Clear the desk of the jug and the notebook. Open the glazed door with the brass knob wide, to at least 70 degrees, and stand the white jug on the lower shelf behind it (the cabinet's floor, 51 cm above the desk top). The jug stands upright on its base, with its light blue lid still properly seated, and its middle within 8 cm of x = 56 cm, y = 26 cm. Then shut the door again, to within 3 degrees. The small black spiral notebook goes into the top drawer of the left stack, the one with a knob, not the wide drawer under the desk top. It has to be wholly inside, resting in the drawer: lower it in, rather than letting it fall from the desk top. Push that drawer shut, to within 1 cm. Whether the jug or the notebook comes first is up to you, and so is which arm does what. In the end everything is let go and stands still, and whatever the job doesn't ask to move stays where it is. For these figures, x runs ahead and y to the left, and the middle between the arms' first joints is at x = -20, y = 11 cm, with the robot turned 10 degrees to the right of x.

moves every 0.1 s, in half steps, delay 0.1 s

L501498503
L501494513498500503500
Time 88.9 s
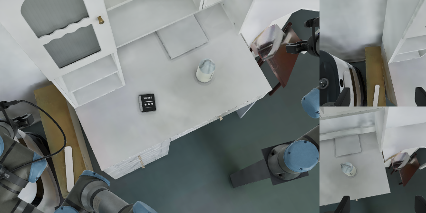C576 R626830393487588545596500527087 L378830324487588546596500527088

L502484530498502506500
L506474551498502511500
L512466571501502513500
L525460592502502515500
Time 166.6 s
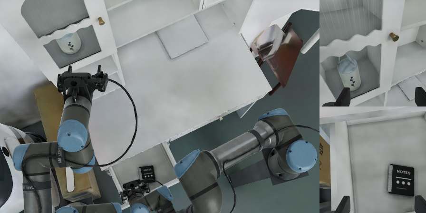C576 R469999276485587547595499532087 L442799361499553585600500501088

R491340442522488514500
R498428473510494506500
R500482493
hold
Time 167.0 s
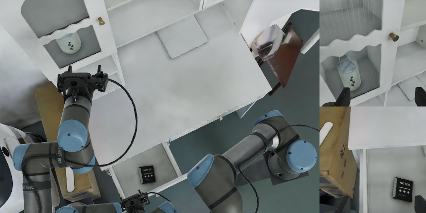C576 R467981267475579556592501539087 L442799361499553585600500501088

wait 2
R517528492502500501500
R561598482506498502500
R620678479515494502500
R662722491519492503500
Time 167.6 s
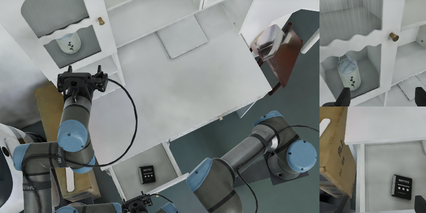C576 R473991265474578557592502539087 L442799361499553585600500501088

R663700511518492505500
R620636519513494506500
R560562514507496504500
R516518505
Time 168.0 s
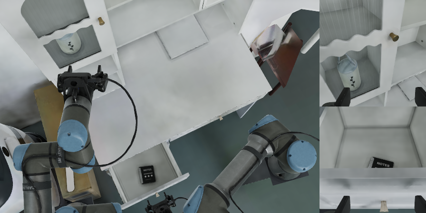C576 R498999266469571563590500543087 L442799361499553585600500501088

hold
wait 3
R495502511
R492500521
R485500531
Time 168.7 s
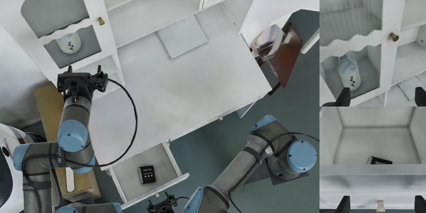C576 R498999267469570564590500544087 L442799361499553585600500501088

R487500532
R486500534
R485500531
R486500534
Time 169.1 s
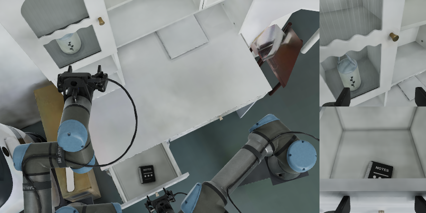C576 R496999272469571564590501544087 L442799361499553585600500501088

R487502532
R487500532
R487500532
R486500534
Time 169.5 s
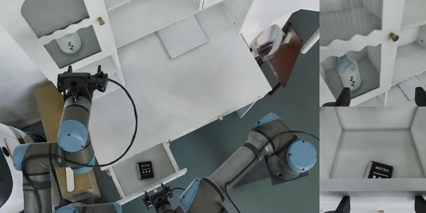C576 R493999278469571564590500544087 L442799361499553585600500501088

R487502532
R484502533
R485500531
R484500533
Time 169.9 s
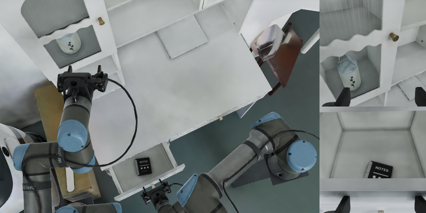C576 R491999283469571564590500544087 L442799361499553585600500501088

R487500532
R487500532
R487500532
R485500531
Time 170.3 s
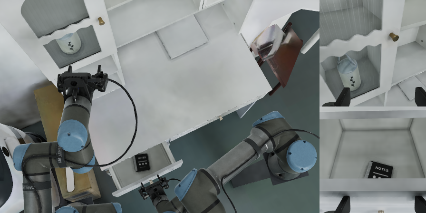C576 R488999288469571564590500544087 L442799361499553585600500501088

R484500533
R485500531
R486500534
R487502532
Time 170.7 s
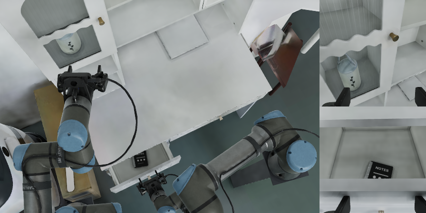C576 R485999294469571564590500544087 L442799361499553585600500501088

R487502532
R485500531
R485500531
R484500533
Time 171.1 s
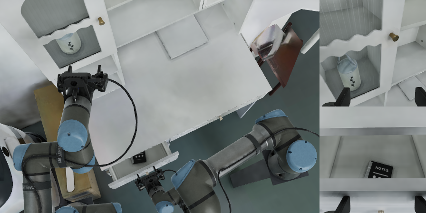C576 R483999299469571564590500544087 L442799361499553585600500501088

R487502532
R487500532
R487500532
R484500533
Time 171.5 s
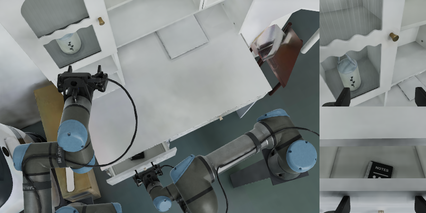C576 R480999304469571564590500544087 L442799361499553585600500501088

R485500531
R492500521
R493500519
R493500519
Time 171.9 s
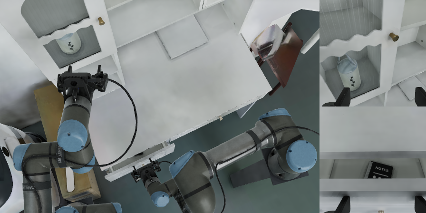C576 R478999309469571564590500544087 L442799361499553585600500501088

R489500524
R492500521
R491502518
R492502516
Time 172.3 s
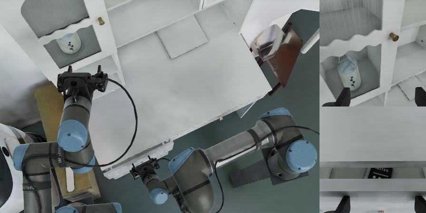C576 R476999313469570564590500544087 L442799361499553585600500501088

R493502515
R495500516
R496500514
R495500511
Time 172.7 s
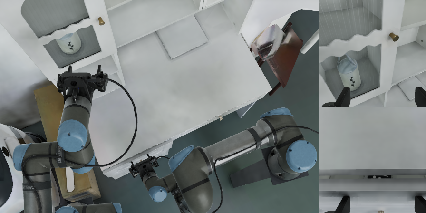C576 R475999315469570564590500544087 L442799361499553585600500501088

R496502510
R496502510
R496502510
R497500508
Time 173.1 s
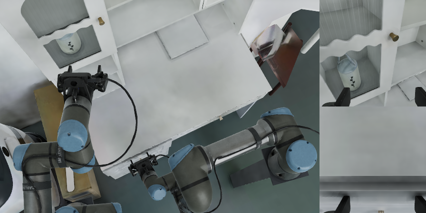C576 R474999317469570564590500544087 L442799361499553585600500501088

R498500506
R498500506
R498502506
R498502506
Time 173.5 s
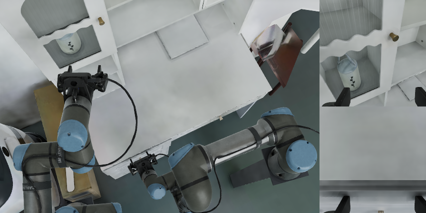C576 R474999318469570564590500544087 L442799361499553585600500501088

R498502506
R498500506
R497500508
R497500505
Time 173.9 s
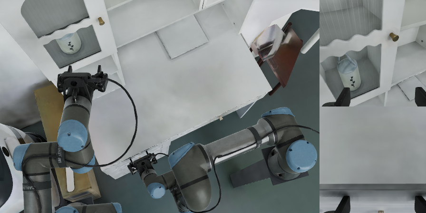C576 R474999319469570564590500544087 L442799361499553585600500501088

R497500505
R497502505
R498502506
R500502504
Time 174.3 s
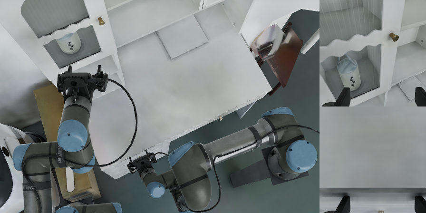C576 R473999319469570564590500544087 L442799361499553585600500501088

hold
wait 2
R519500455495500497500
R559496377485500493500
R580492344482500491500
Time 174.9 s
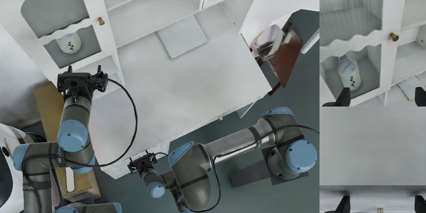C576 R475999316470572563590500544087 L442799361499553585600500501088

R552488396489500495500
R516494467
R495496497
R497496498
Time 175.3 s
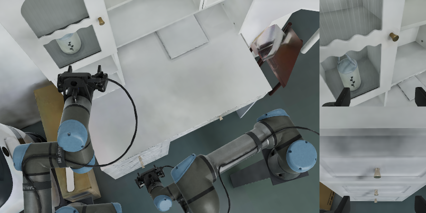C576 R484999300472577558590499544087 L442799361499553585600500501088

R497496498
hold
R497498498
hold
hold
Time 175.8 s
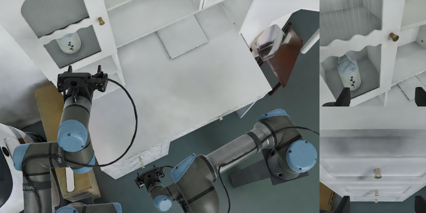C576 R484999300472577558590500544087 L442799361499553585600500501088

hold
hold
hold
hold
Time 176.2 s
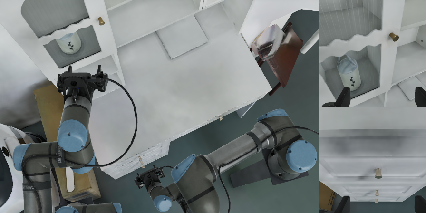C576 R483999300472576558590500544087 L442799361499553585600500501088

hold
hold
hold
hold
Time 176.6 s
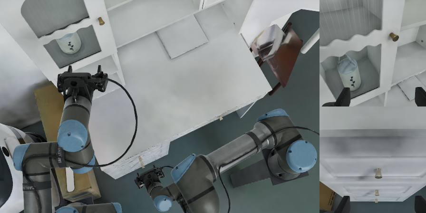C576 R483999300472576558590500544087 L442799361499553585600500501088

hold
hold
hold
hold
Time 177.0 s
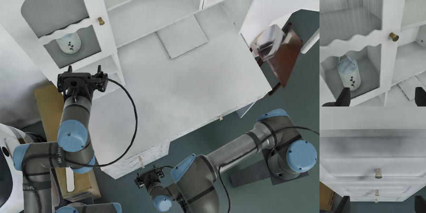C576 R483999300472576558590500544087 L442799361499553585600500501088

done
